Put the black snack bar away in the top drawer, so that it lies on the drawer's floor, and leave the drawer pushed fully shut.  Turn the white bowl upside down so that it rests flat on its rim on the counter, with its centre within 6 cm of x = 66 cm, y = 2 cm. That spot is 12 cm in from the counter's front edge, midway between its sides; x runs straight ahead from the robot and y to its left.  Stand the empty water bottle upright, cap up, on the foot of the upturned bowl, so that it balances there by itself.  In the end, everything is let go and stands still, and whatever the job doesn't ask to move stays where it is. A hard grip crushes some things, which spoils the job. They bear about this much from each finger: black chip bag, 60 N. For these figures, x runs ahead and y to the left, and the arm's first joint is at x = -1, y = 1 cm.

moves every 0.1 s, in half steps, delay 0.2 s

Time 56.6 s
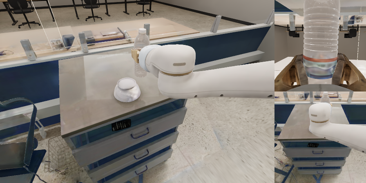C541 R503557385471522593595498530058e604530273

R451530488
R478532494
R496526500
R497520501
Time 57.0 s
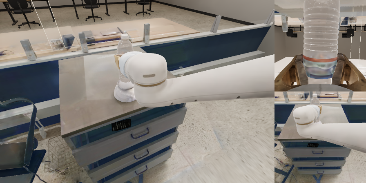C541 R489561382470522593595499531058e595531280

R497514501
R497510501
R498508499
R498506499
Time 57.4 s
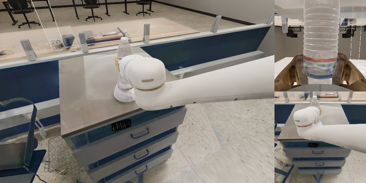C541 R489563382470522593595499531058e595531281

R499506502
R499504502
hold
hold
